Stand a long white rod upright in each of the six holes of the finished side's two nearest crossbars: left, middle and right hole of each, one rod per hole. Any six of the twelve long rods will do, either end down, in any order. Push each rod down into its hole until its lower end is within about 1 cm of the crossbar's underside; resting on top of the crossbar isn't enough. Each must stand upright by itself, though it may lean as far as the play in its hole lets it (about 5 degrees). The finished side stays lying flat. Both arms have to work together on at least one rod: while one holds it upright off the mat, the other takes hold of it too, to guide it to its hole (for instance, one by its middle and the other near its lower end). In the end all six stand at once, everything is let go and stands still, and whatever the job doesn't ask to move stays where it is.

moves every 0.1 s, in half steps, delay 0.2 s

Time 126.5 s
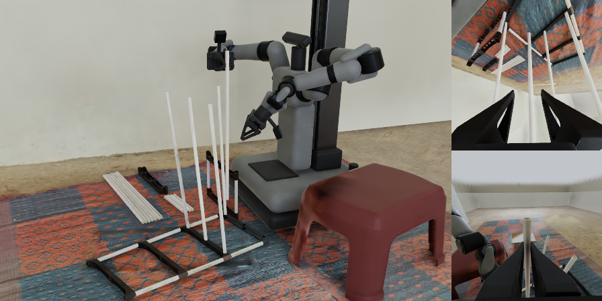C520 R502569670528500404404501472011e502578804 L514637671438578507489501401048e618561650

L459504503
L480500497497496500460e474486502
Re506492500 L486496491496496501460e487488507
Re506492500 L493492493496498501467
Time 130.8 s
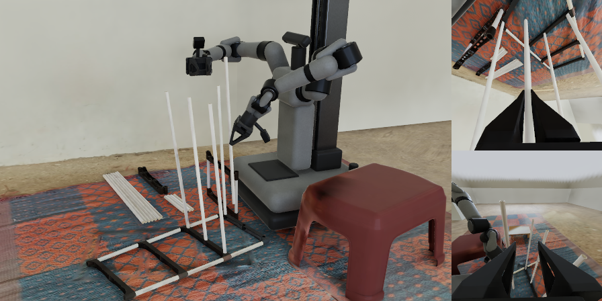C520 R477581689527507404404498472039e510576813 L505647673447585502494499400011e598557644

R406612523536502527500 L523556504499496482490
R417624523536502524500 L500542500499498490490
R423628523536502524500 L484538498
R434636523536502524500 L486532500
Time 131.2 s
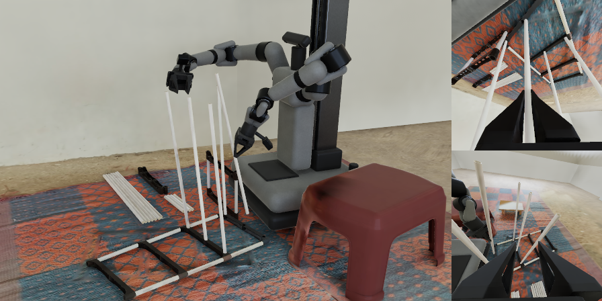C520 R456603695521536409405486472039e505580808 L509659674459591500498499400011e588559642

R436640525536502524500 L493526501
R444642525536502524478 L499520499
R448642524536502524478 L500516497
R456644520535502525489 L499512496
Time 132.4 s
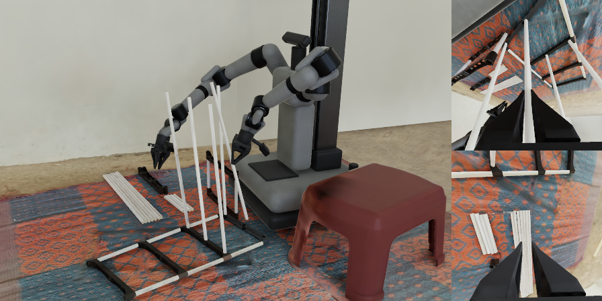C520 R426690713478592466418464455016e493605785 L507665675461592501498501400011e581562640

R511650479508498506500 L503504497
R511626479e522586427
R512604481
R512568483
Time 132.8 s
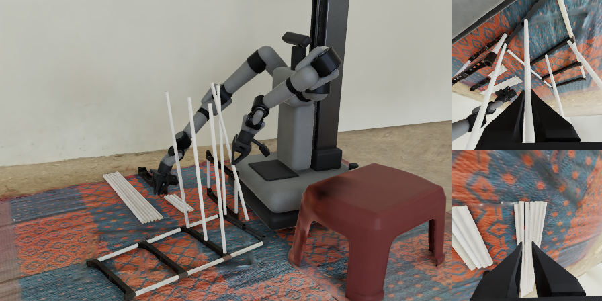C520 R425720713468593481422463450016e494621770 L507666675461592501498500400011e581562640

R510542485
R503514486
R502504490
R500498494
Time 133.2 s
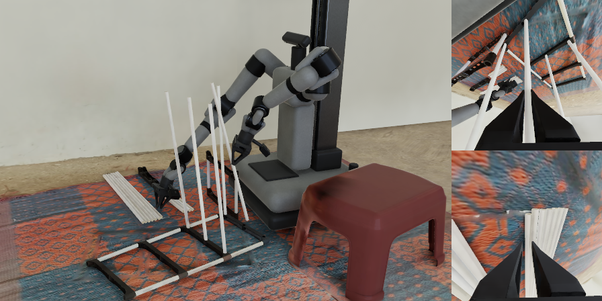C520 R426733712469593480422464450016e497629760 L507666675461592501498500400011e581562640

R500498494
R499498496
hold
hold
R499498496
R499498496
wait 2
R497508494 L500502506
R496518493 L501502510
R502522490 L501504516
R512524492 L499506517
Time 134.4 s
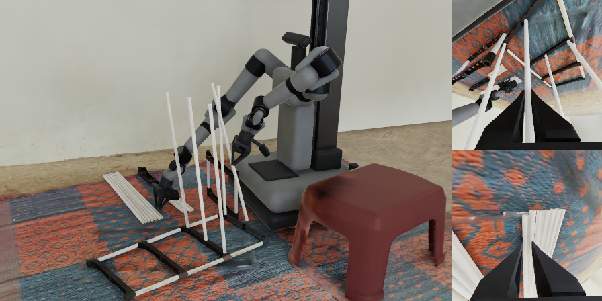C520 R425733711468593480422462450016e498630758 L507666674461592500499499400011e581562640

R513520496 L497510517
R510516502 L494510514
R510510502502500496500 L495514510
R513506502503500494500 L496516504
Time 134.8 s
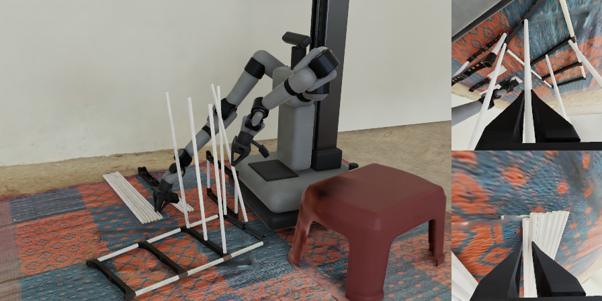C520 R425736711468592480422462450016e499632755 L506668676461592500498499400011e579563640

R517502503504500493500 L497514503
R517502509506500492500 L497510503
R512500516506502495500 L497508503
R505500514 L499506501
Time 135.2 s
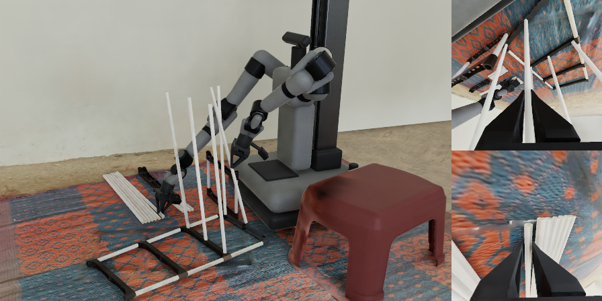C520 R428738710471594480421465449016e499632754 L506670677461592500499500400011e577564639

R500500514504502496500
R501502518506502495500
R509504516506500492500
R511502512506500492500
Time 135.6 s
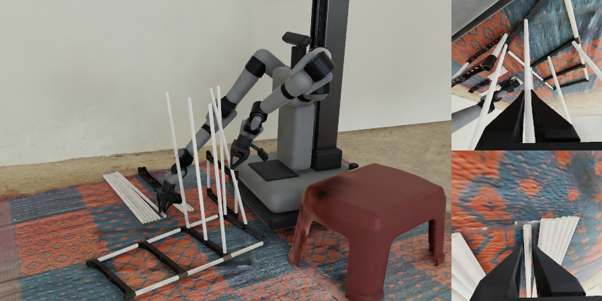C520 R430737711474595483420469449016e498630753 L506671677461592500499500400011e576565639

R505500511506500495500
R501500510
R501502507
R501502507
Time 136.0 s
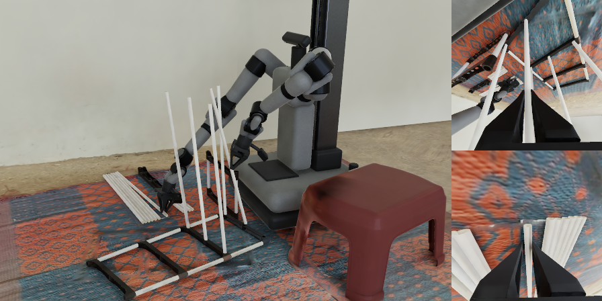C520 R431737712478596485419473448017e498629753 L506671677461592500498500400011e576565639

R501502507
R501502507
R501502507
R501502507
R500500506
R500500506
R500500506
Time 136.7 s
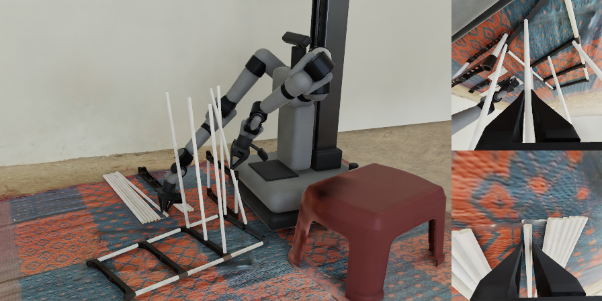C520 R432738712478596485419474448017e498629753 L506671677461592500498500400011e576565639

R498502507
R498500507
R500500506
R500502506
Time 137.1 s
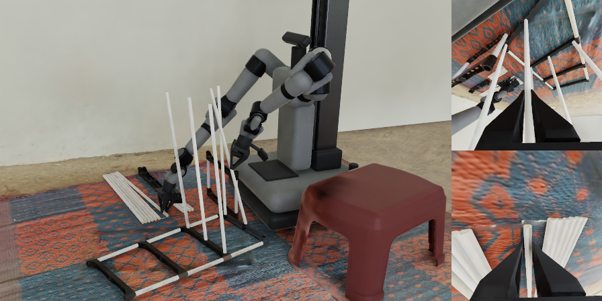C520 R432737712478596485419474448017e498629753 L506671677461592500498500400011e576565639

R496500507
R497500506
R500502506
R500502506
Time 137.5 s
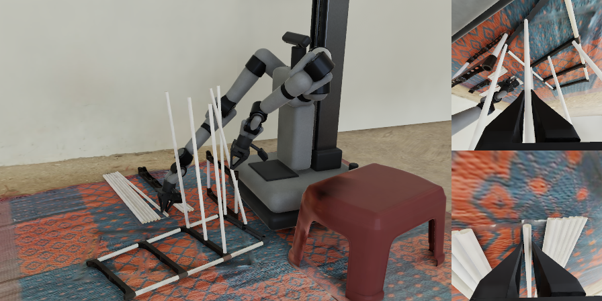C520 R432737712478597485419474448017e498629753 L506671677461592500498500400011e576565639

R500502506 L497500503
R500502506 L496502504
R500502506 L497506503
R500502506 L497508500
R498502504 L497508500
L497508500
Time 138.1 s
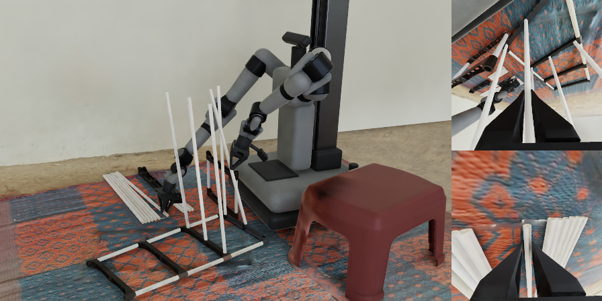C520 R432738712478597485419474448017e498629753 L505672678461592501498500400011e575565639

L499506499
R504502502
R504502502
hold
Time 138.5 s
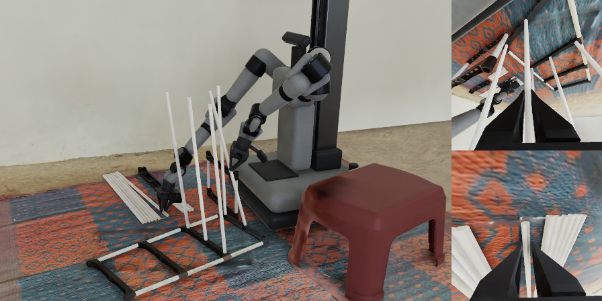C520 R431737713478596486419474448017e498629753 L505673678461592501498500400011e574566639

hold
hold
L497500497
L496500496
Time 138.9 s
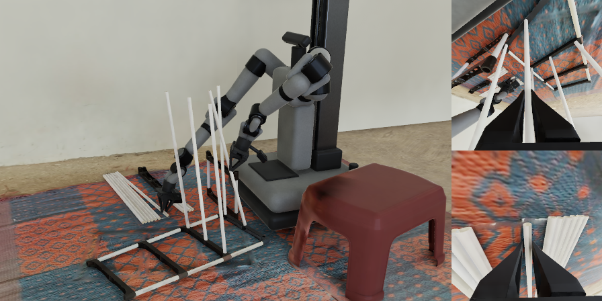C520 R431738713478597486419474448017e498629753 L505673678461592501498500400011e574566639

L495500494
L496500496
hold
hold
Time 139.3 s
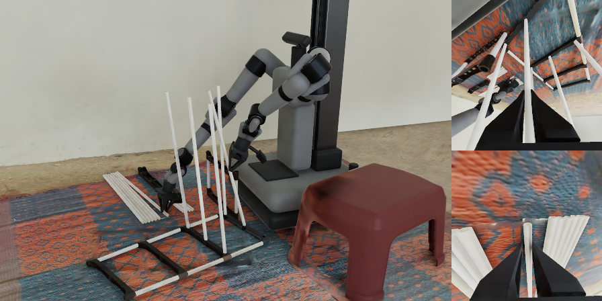C520 R432738713479597486419474448017e498629753 L504673677461592500499500400011e573566639

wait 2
R499500499500496500500 L497502500
R497498497500492500500 L497504500
R499496496499494499483 L497504503
R503500494499498499483 L499506501
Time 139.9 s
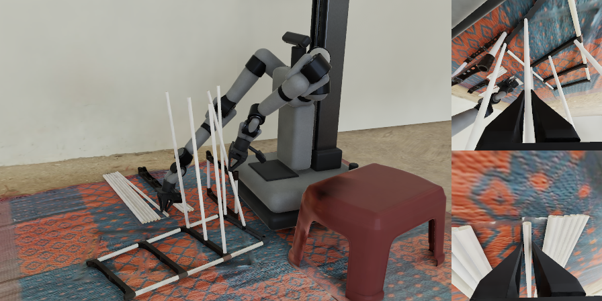C520 R431737713478597486420474447017e498629753 L504673677461592500498500400011e573567639

R503500494499498499489 L508506500500500503490
R503500494499498499490 L518504499501500507490
R506492497499500499490 L535502500501500513490
R509482497 L544502497501498516490
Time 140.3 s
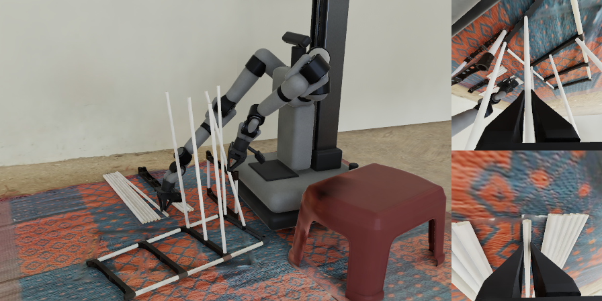C520 R430737714478597486420474445011e498628754 L503674678459591501498500400011e573567639

R506454500 L551504496499498517490
R503432509 L554508496501498518490
R486402511494498503490 L545502499502498520490e568518491
R478390515490500501490 L541500500502500520490e568522491
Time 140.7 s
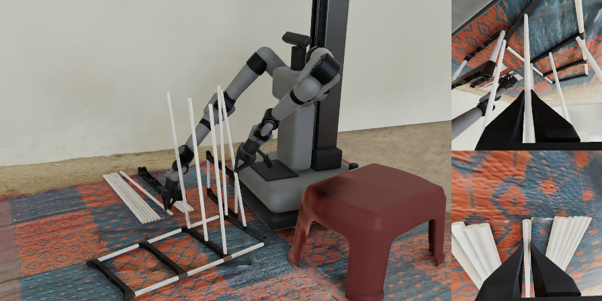C520 R435734714481597486420477445011e496623758 L511674677448585500498499400011e582567638

R481394521489500497490 L534502498502496514490
R487398518487500493490 L526500498502496511490
R490426510490498493490 L510498502503500506490
R494450503494498497490 L504498504e523514495
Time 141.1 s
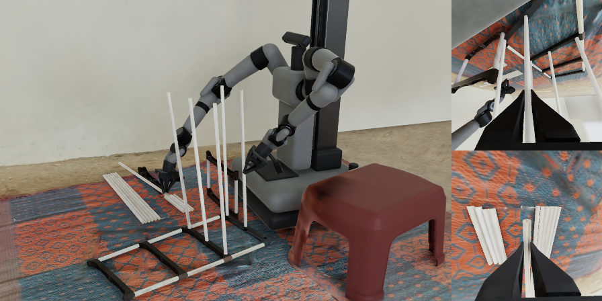C520 R433714717483596480419474448011e493610771 L518675676438578500498499400011e593570637

R503478494 L500496506e517514495
R507490487 L504498504
R506496492 L504498507
R506496492 L503498506
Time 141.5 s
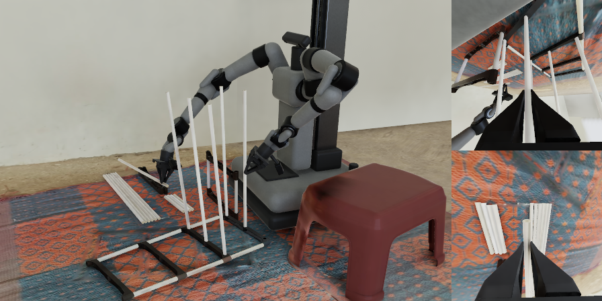C520 R431706719485596477418474449011e492604776 L519675675437577500498499400011e595572636

R506496492 L503496506
R505496490 L501496507
R505496490 L501496507
R502496493 L501496507
R502498493 L501496507
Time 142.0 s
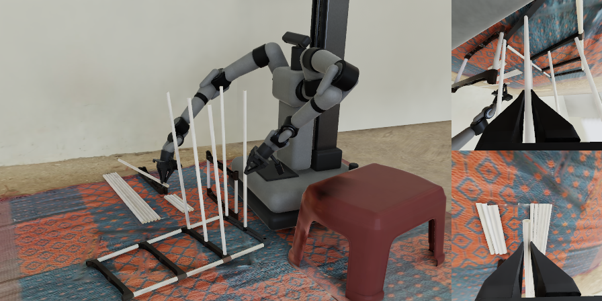C520 R432706719485596476418474448011e492604776 L519675675437577500498499400011e596572636

R502498493 L501496507
R502496493 L503498509
R502496493 L503500506
R502496493 L501500504
R502498493
R502496493
R502498493
R502498493
R502498493
R509478489494498497490 L501500504500500506490
R515460486490498495490 L501502507500500508490
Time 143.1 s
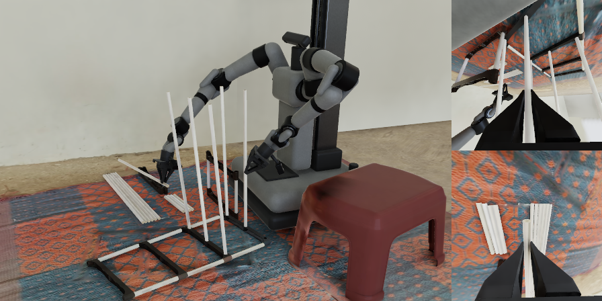C520 R432706719485596477418475448011e492603777 L519675676437577500498499400011e596572636

R526410481483498491490 L499508501500498506490
R536374483479498487490 L496514496
R536352480475498485490 L497510494496500501538e503516492
R533352483474500486490 L499504493497500500538e511512495
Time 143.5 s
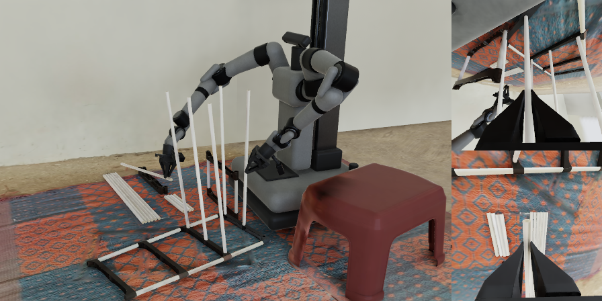C520 R437695714492594468417476449011e493597782 L519675678434575502499501400011e596573636

R536354480474498486490 L520498489499496499531
R538354476472496485490 L531490490497498500510
R538352473471498486490 L553464472499500499500
R540354473469498485490 L564436448496502498500
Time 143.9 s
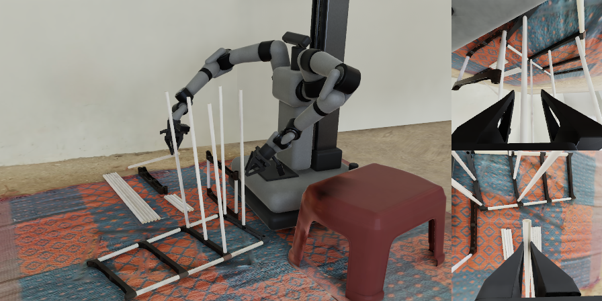C520 R446666709504587451415477453011e498583793 L521676678434575502499501400047e600573637

R545356472469498482490 L545416419494500500500
R543356470468498481490 L518408406494500500500
R545358466469498482490 L495402398493500501500
R546360465469500482490 L490408405497502500500
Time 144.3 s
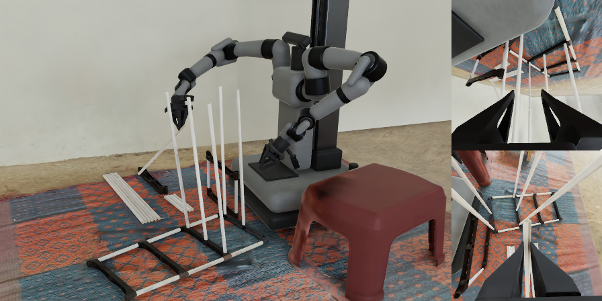C520 R456637703515573433413478457011e504574801 L533664669437577505495502400048e623566650

R551362458471502484490 L486412412499502499500
R552366456472502482490 L484414410497502494500
R557372447472502482490 L486434439
R556376439472506482490 L491456462
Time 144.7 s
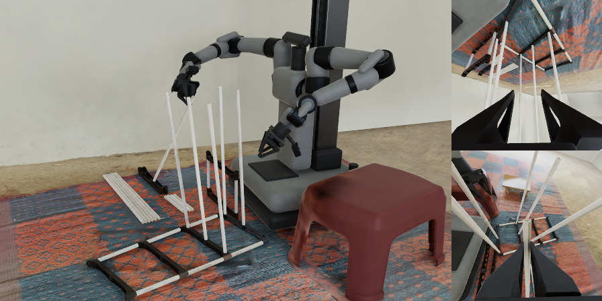C520 R466609695524554419410482461011e509568804 L530645652438578506491500400048e632566659

R569392424475504482490 L499484490
R578404413475504482490 L497490491
R594426398474502481490 L499496493
R597444393474500481490 L499498493
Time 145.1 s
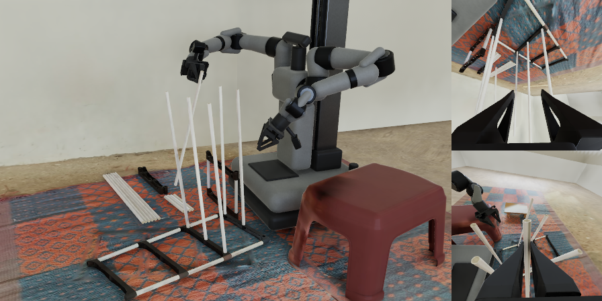C520 R478586682527533410406488468011e510564803 L529638646439579506490500400048e632565658

R602456390472500479490 L499498493
R605458390472500479490 L499498493
R599466401478498482490 L499498493e504512499
R589470414482498484490 L499498493e504512499
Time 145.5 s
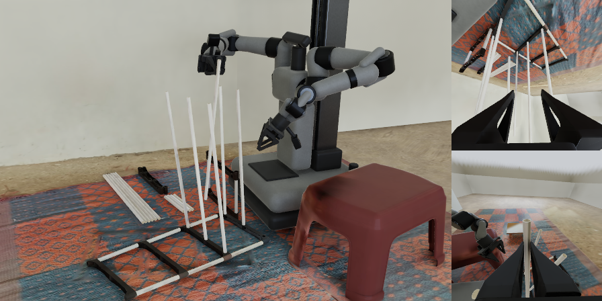C520 R496574661527512404404495472011e504566793 L529638646439579506490500400048e632565658

R564478443489498491490 L475494496
R544484462 L450492500
R515490483 L428496502
R504492493 L416502505
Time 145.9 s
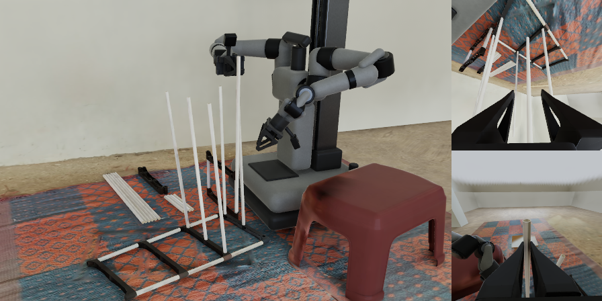C520 R511570646529500404404500471011e497570780 L527638646439579506491500400048e630566656

R497494497 L433502505
R496494498 L459506503
R496494498 L483504497499498499460
R496494498 L492500491497498500460
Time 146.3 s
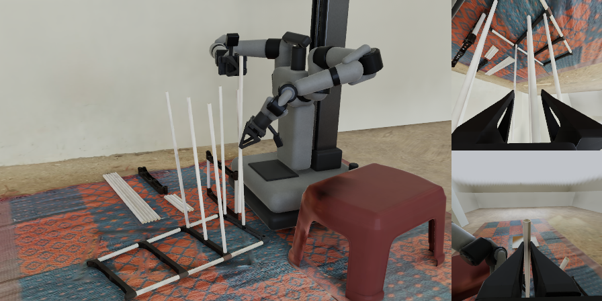C520 R513569645530500404404501470011e497570778 L513637648439579506490500401048e618562648

R496494498 L496498493499498501467
R496494498 L497498494499500501488
R496494498 L499500496499500501490
R496496498 L497500497500500500490
